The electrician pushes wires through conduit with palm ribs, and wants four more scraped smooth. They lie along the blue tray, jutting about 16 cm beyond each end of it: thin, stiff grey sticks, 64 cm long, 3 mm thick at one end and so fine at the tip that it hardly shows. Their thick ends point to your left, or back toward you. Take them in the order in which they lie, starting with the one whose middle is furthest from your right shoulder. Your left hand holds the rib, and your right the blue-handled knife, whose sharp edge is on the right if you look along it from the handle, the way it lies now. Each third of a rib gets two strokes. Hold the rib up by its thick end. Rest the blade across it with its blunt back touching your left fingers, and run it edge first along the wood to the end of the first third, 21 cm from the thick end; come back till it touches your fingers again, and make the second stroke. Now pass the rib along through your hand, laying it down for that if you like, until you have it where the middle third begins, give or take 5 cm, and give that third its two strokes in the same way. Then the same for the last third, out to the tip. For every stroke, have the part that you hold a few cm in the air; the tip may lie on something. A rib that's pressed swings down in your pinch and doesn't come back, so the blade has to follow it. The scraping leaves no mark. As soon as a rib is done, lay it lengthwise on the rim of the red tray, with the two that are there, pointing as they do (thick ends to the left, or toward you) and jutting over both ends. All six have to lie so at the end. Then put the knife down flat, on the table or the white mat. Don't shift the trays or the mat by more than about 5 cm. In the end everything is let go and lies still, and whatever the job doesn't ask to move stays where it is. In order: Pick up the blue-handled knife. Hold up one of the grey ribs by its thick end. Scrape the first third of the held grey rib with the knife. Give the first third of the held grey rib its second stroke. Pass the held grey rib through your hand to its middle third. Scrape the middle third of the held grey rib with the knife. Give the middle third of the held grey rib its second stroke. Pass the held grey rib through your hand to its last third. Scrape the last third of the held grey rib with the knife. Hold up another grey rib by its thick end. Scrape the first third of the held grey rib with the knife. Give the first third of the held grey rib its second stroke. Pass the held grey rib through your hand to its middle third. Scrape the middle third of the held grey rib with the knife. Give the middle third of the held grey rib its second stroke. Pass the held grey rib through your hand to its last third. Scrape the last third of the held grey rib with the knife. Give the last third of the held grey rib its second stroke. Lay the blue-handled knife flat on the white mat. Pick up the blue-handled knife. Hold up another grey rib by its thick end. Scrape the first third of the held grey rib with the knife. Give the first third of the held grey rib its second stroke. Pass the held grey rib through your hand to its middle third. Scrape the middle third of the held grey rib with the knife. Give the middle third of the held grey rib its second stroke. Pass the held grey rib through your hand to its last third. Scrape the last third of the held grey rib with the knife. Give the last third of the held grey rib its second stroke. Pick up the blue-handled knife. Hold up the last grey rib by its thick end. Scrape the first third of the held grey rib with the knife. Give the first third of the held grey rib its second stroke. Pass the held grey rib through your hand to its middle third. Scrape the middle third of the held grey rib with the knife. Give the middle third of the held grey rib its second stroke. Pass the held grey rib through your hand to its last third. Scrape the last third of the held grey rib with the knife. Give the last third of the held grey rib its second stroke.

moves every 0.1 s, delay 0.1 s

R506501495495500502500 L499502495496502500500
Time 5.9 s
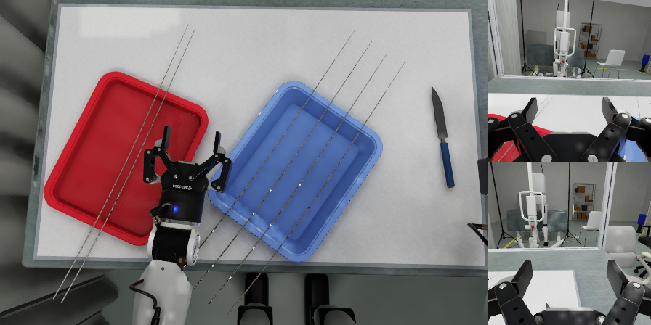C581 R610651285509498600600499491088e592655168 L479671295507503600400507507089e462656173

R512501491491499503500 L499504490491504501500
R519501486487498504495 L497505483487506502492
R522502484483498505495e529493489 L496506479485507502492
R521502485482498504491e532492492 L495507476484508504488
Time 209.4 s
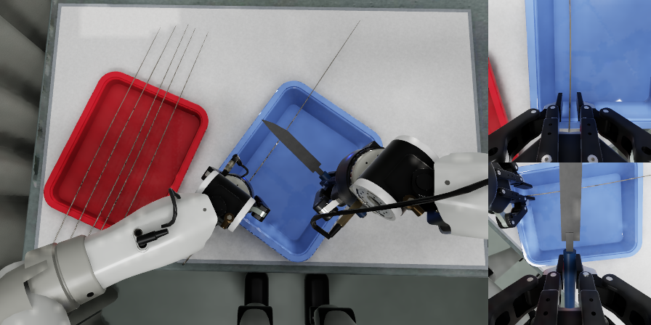C581 R529657262486599505570506571016e604598244 L500700263507598519419494559022e439626224

L508500509499500501500
L506502507498500501500
L506502506498500501500
L505502505498499501500
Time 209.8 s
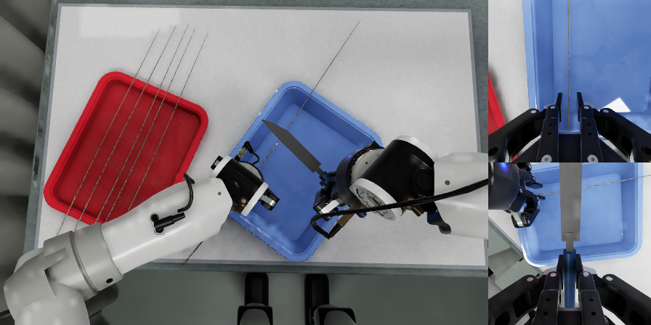C581 R529657262487599505570506571016e604598244 L503700267505598517419494559022e445626228

L505502505
L505502504498500501500
L504501504
L504501503499500501500
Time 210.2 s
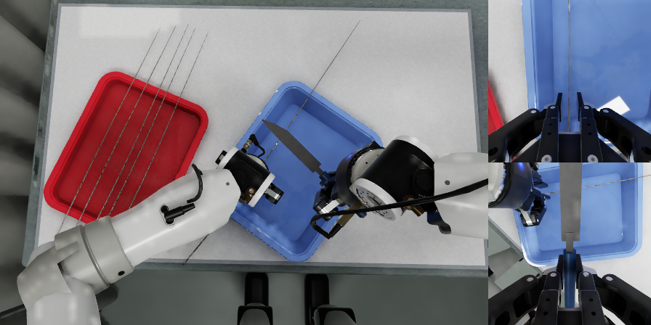C581 R529657262487599505570506571016e604598244 L505701269504599516419494558023e448626229

hold
hold
hold
hold
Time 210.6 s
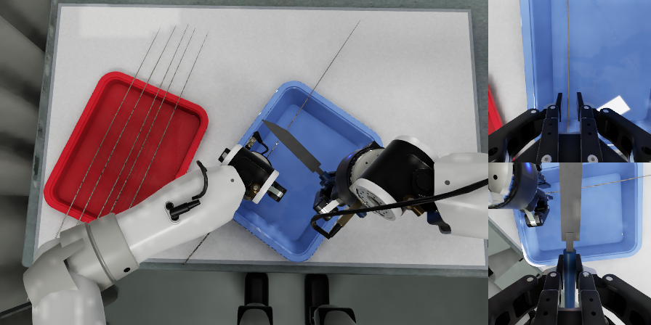C581 R529657262487599505570506571016e604598244 L506701270503599515419493559023e449626230

hold
hold
R500500500499500499490 L500510500
R500500499498500498490 L500519500
R499500499497499497490 L500520498499500500496
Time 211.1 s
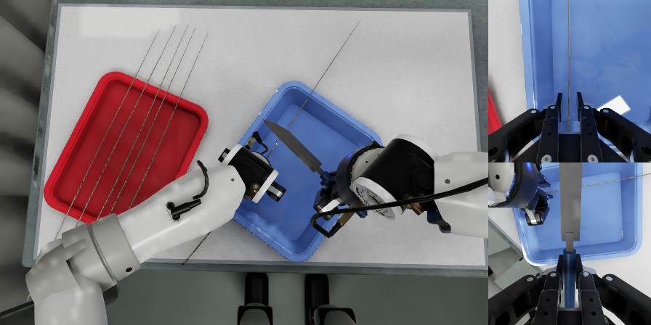C581 R529657262487599505570506571016e604598244 L505703270503599515419493558023e450627230

R499500499497499497490 L500516498
R500500500497500497490 L500508499500500500478
R500500499497500497490 L501503499500500500480
Re495491503 L500487498501501499491
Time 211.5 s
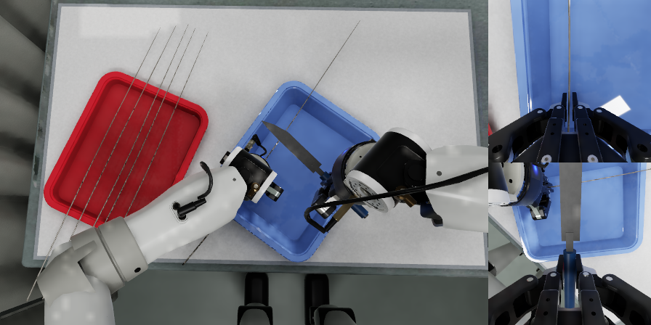C581 R529658262491600501570506571016e602597245 L505708270503599515419494558007e451629229

Re497490503 L499473497
R501499502 L495465497505502497500
L495463495508504495500
L493466493508505495497
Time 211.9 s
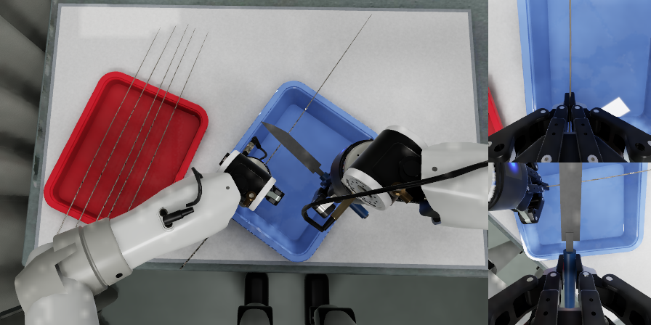C581 R529658262492600500570506571016e601595245 L505696267508598520421494561004e444625227

L491467491510506493497
L490468488512507491497
L491481490507504495497
R491508491 L493488492505504496497
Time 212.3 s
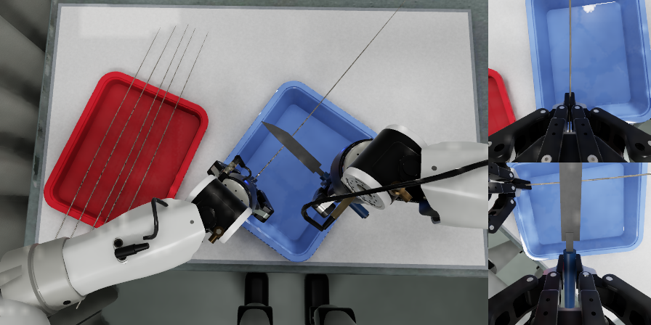C581 R529658262492600500570506571016e600596246 L503685264519593531426493567004e432621222

R483515483 L495487492507505494497e481498482
R479521477 L493492494504502497497e487500485
R481520479 L496499496
R484518481
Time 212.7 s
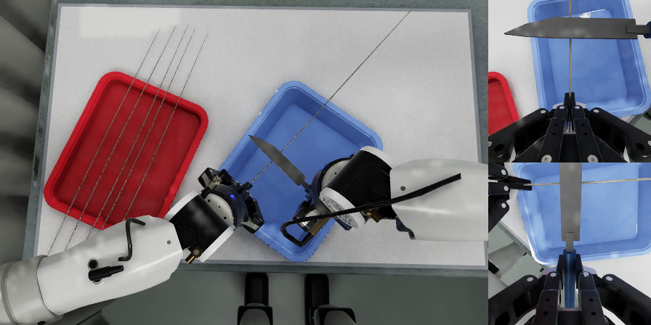C581 R522664255492600500571506571016e595599246 L502681262525590535428493569004e427620218

R487514485
R491509490
R493508493
R494509494
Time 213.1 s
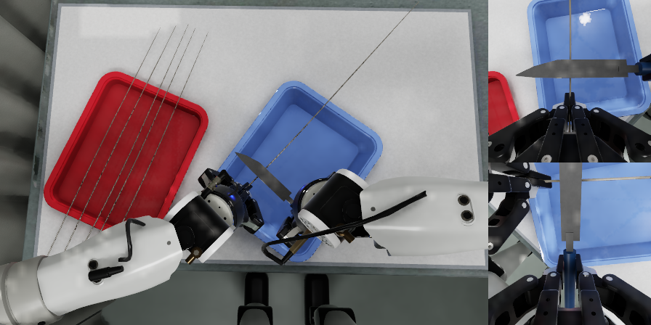C581 R518668251492600500570506571016e591603245 L502681262525590535428493569004e427620218

R495509494
R496507495
R497506496
R497506496
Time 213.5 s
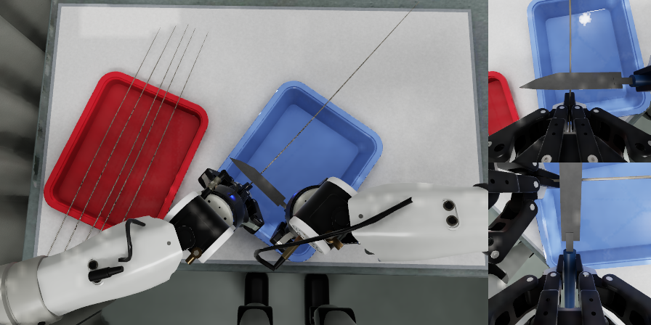C581 R516671249492600500570506571016e589605245 L502681262525590535428493569004e427620218

R497506496
R497505496
R498504498
R499502499
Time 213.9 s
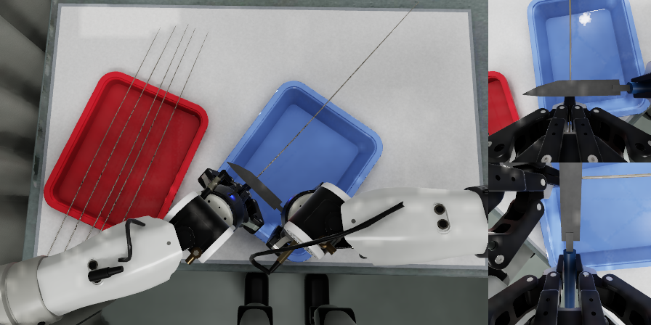C581 R514673247492600499570506571016e587607245 L502681262525590535428493569004e427620218

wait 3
R501501500500500499490
R501501500499500498490
hold
hold
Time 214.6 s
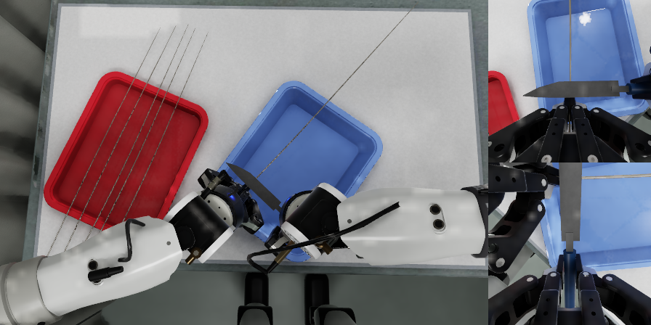C581 R514673247493600499570506571016e587607245 L502681262525590535428493569004e427620218

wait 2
L502498502500500500509
L503497503
L503498503
L502499502
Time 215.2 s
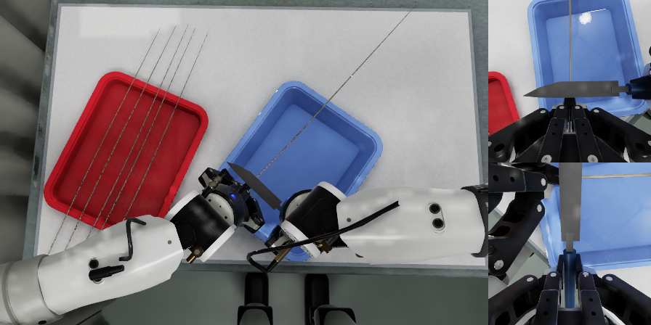C581 R514673248494600499570505571015e586606245 L502681263525590535428493569004e428620218

L502499501
L501499501
L501499501
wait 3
R504498504
R509497509
R518496518
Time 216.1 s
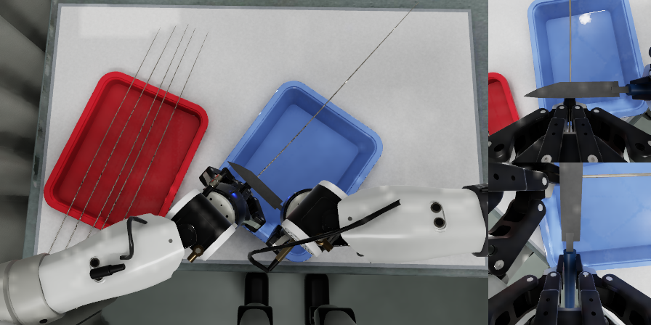C581 R516673248494600498569506572016e588606245 L503681263525590536428493569004e428620219

R524495526
R527496530
R528496530
R523497524
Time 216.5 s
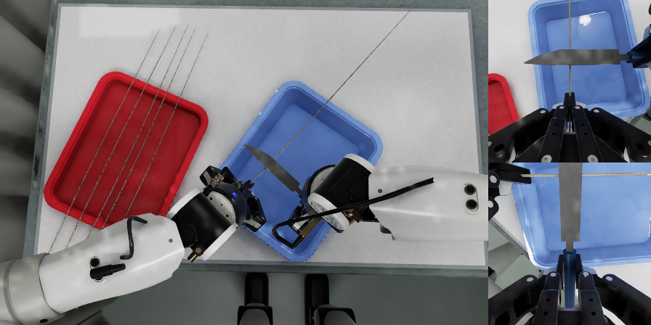C581 R524672256494600498569506572016e594603245 L503681263525590536428493569004e428620219

R522498524
R524499526
R524499525500501500490
R524499525e514501496
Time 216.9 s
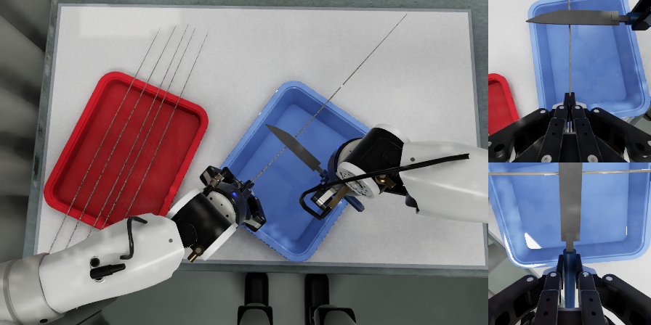C581 R533672265494600498569506572016e601601244 L503681263525590536428493569004e428620219

R526500528500502501490e514502496
R523501524
R523501524
R525501527500501501490
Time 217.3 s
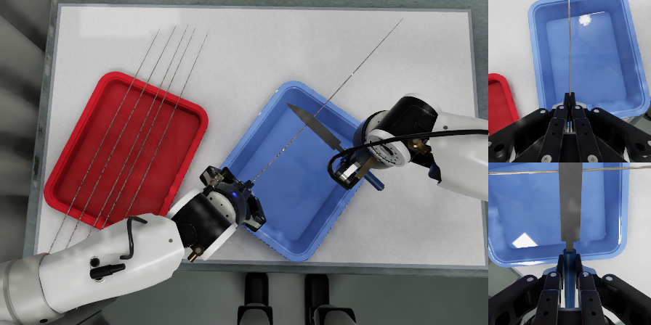C581 R542672274493600497569507572015e605601243 L503681263525590535428493569004e428620219

R518500519
R513500514
R513500514500500501490
R502494502
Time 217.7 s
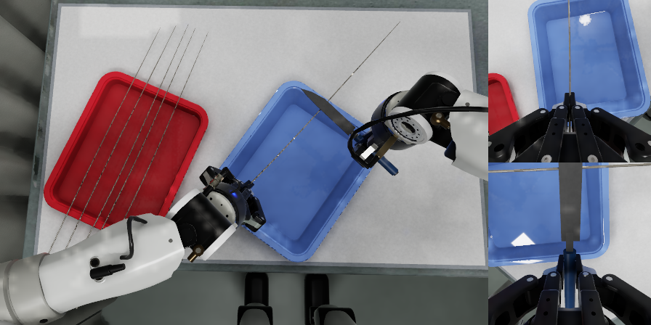C581 R548672281492600496569509572015e606600243 L503681263525590535428493569004e428620219

R488488488
R478492479
R476498477
R475501474
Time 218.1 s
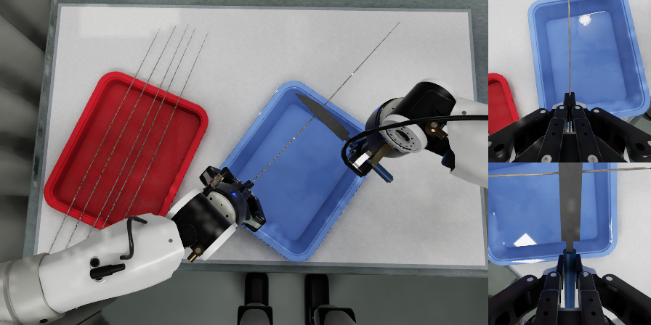C581 R541670275492600496570509571016e606600243 L503681263525590535428493569004e428620219

R483502482
R483503483
R479505479
R475506474
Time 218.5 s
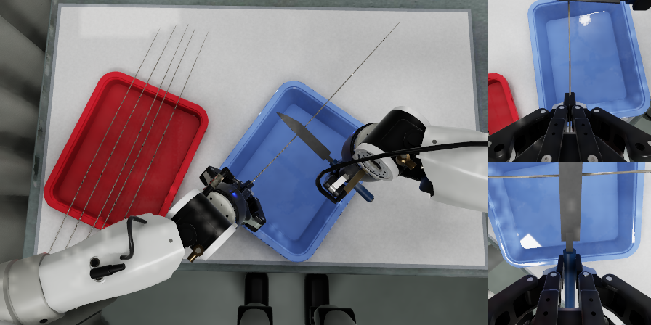C581 R533671266492600496570509571016e602602243 L503681263525590535428493569004e428620219

R483505482
R482505483e488512499
R480506481
R479506478
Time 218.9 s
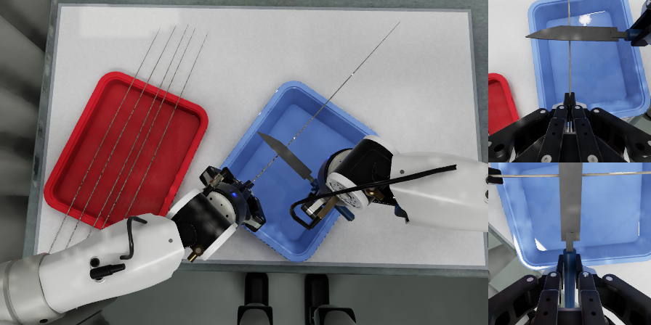C581 R526673259492600496570508571016e598605243 L503681263525590535428493569004e428620219

R484504484
R490503490
R491502492
R492502493
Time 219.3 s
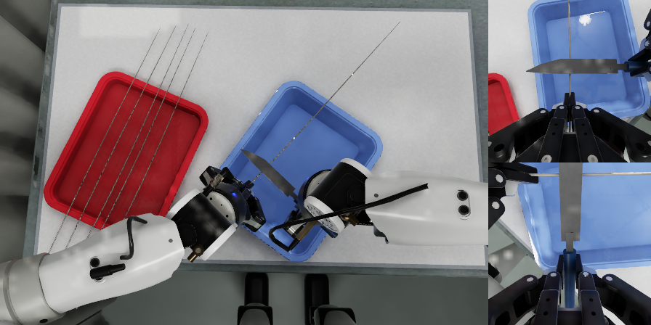C581 R520674253492600496570509571016e593608243 L503681263525590535428493569004e428620219

R492502493
R494502495
R495502496
R495501496
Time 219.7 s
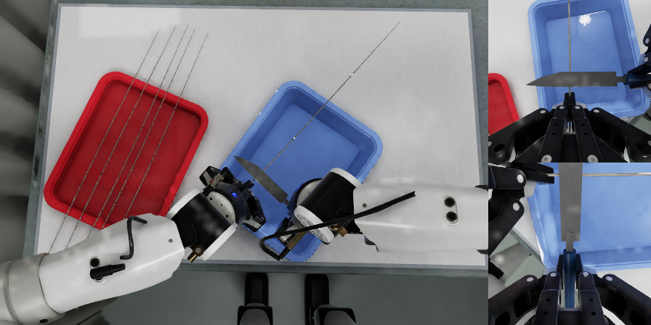C581 R517675250492600496570509571016e590609243 L503681263525590535428493569004e428620219

R495501496
R496502496
R497502497
hold
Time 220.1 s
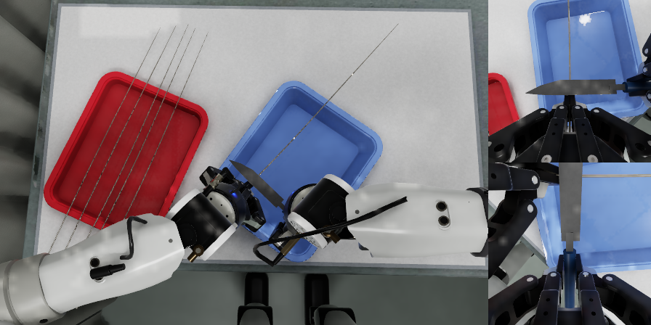C581 R515675248492600496570509571016e589610243 L503681263525590535428493569004e428620219

hold
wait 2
R505500505497500502490
R510501509494499505490
R518503519494501505490
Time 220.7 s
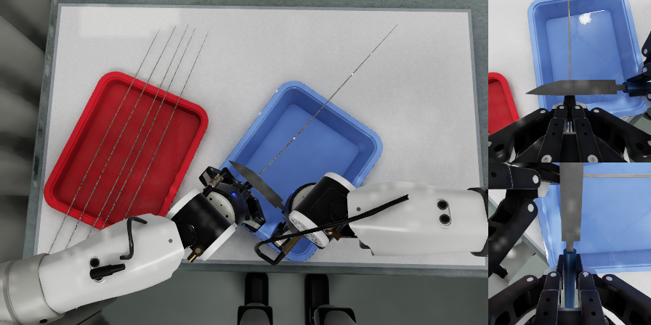C581 R516675249489599493568513572015e590611243 L503681263525590535428493569004e428620219

R524504526495502504490
R527506528496502504490
R528507529496502504490
R522506522497502503490
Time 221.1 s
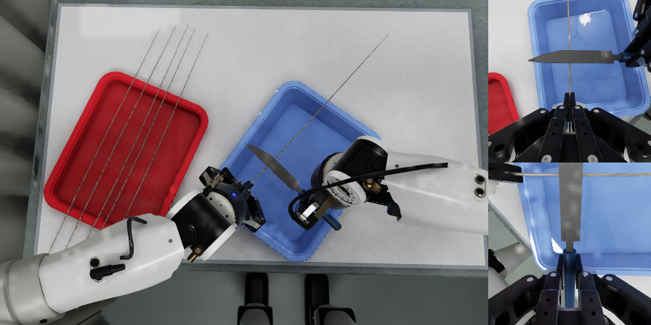C581 R524677257482597485567523571015e598611241 L503681263525590535428493569004e428620219

R522506523498502502490
R524508525498501502490
R523508524498501502490
R522508523498501502490
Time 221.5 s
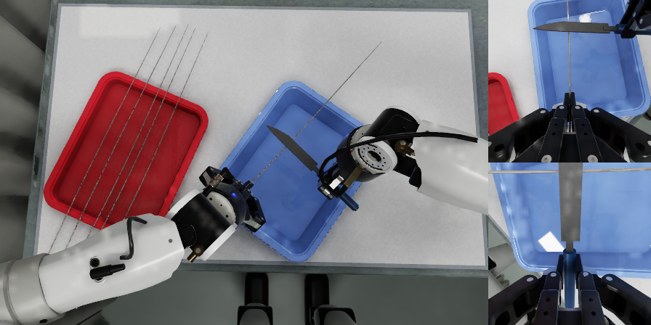C581 R533679266479596481566528570015e602611240 L503681263525590535428493569004e428620219

R524510525498501502490
R522509523
R520509522498502501490
R521510524498501502490
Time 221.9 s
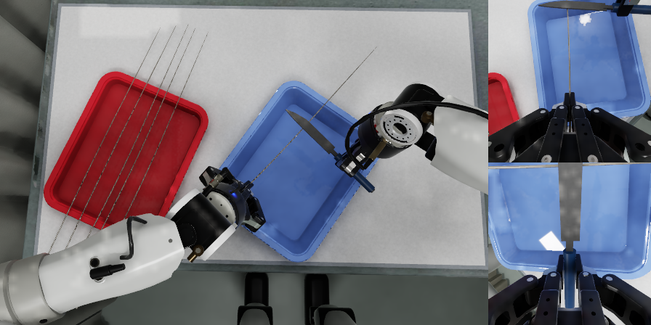C581 R543684276476595478565533569016e601612240 L503681263525590535428493569004e428620219

R515506516
R510504511
R510505512499500501490
R507490508
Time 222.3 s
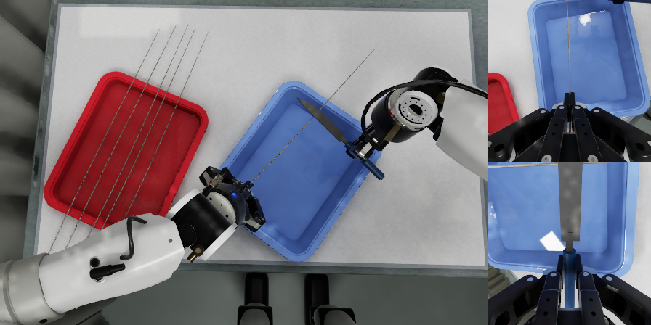C581 R549687281475594477564534569016e599611241 L503681263525590535428493569004e428620219

R501473502500502500490
R500463500503504499490
R501462497504505497490e527487498
R500462495503505497490e523487498
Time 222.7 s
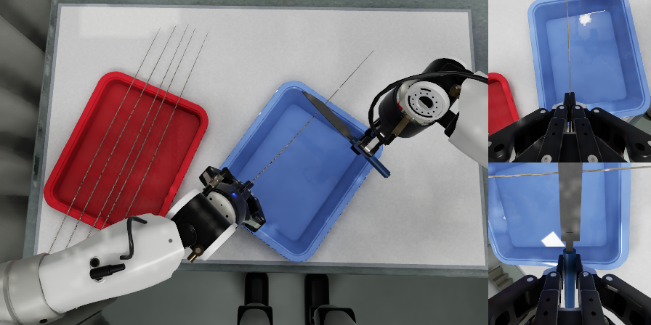C581 R547677280475594478567533567016e603608241 L503681263525590535428493569004e428620219

R500477499502503499490
R499478496503505497490
R497472489504509494490
R496468488505508494490
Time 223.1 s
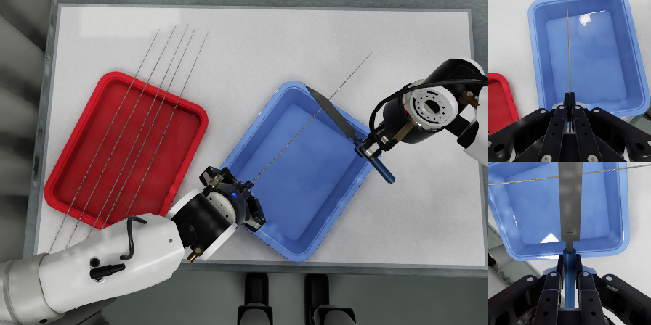C581 R545665276480597484575526561016e609603241 L503681263525590535428493569004e428621218

R495471487506509493490 L498507498503498497500
R493471483507511492490 L496515497506496494500
R495480488505508494490e501480505 L493516494503496496500
R497487492503505495490e498481505 L491523492503495496500
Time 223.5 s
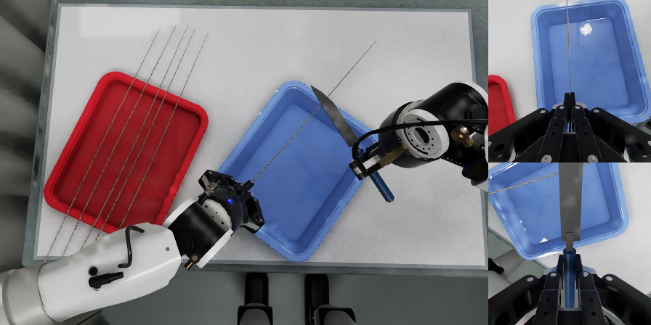C581 R542656271487599492584515553015e611598241 L503683263529586541426493567004e426622215

R498488493503506494490 L491531494507494494500
R496489493502505496490 L490532491504495495500
R498494498502502499490 L491534490502496497500
R501498501 L493536493503496497500
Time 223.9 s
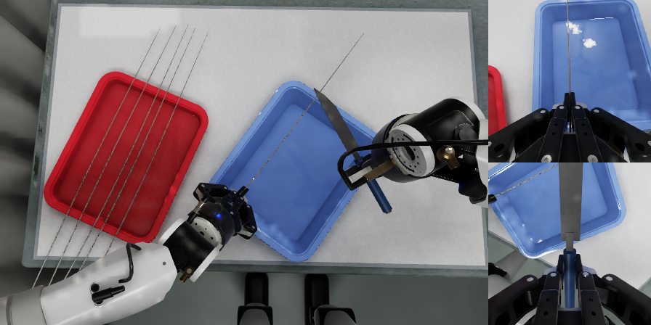C581 R541653268492600496588509547015e609593243 L501693263533580551421494561004e425627207

R501499502e500490501 L496527492500497499500
R502499502e500488502 L498522493
R503497503 L498522498
R502498503 L499521497
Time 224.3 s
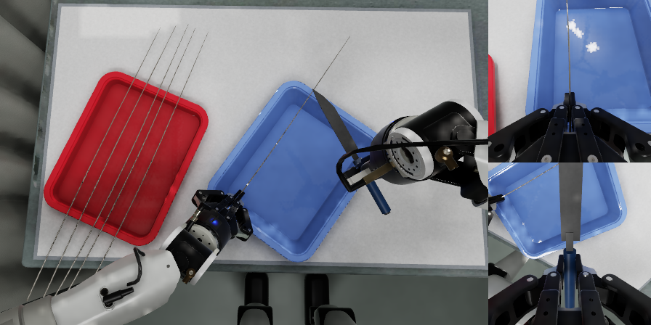C581 R541653268493600497588508547015e609591243 L499704262532578553419494558004e427631204

L500515497
L500508497500500500514
L499504497500499500511
L499502498499500500507
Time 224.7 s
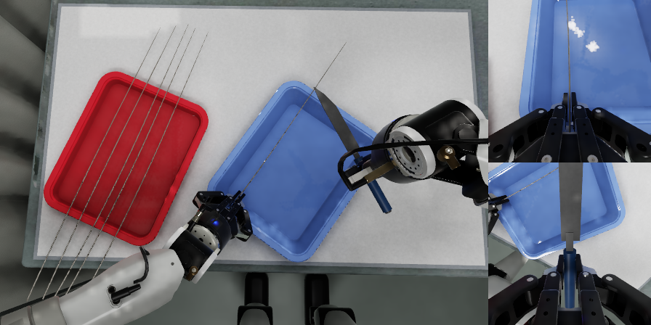C581 R541653268492600497588508547015e609591243 L499707261532578553419494558011e428633203

L500501498
hold
L498502499
L502490504498499502500
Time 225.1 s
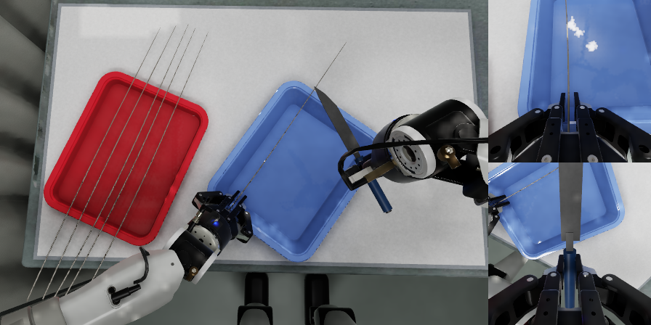C581 R541653269492600497588508547015e609590243 L499707261533578553419495558014e428632204

L505478509497499503500
L515475520496500503509
L519482528493500504509
Re499493501 L522484532493500504506e527502530
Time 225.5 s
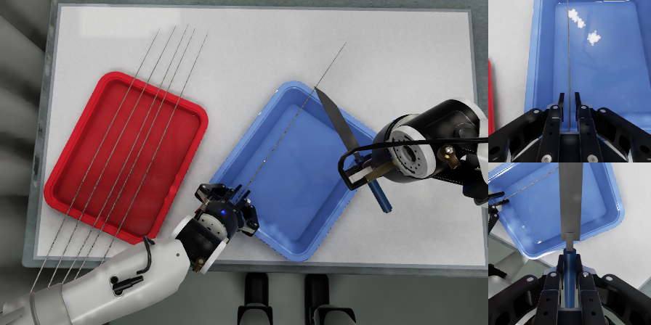C581 R541653269492600497588508547015e609590244 L503701266526585545418495558022e432631211

Re499493501 L522487533494499505500e531502530
L524493532493499505500
L524494531492499504500
L523496530493500504500
